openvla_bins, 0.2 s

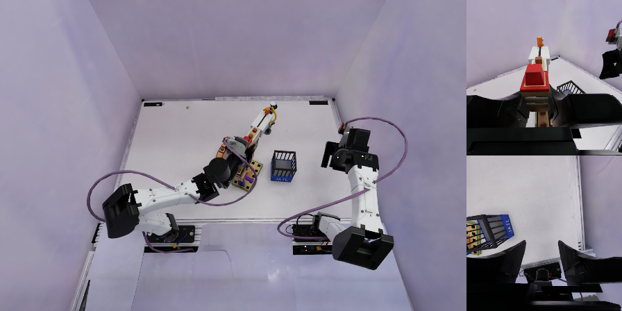R 410 37 876, 16 -6 98, 97 20 -15, 74. L 58 -44 796, 52 -79 33, 85 45 -27, 31. Camera 953, -2 -51 -86

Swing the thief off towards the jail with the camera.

128 128 128 128 128 128 232 126 127 128 127 136 138 0
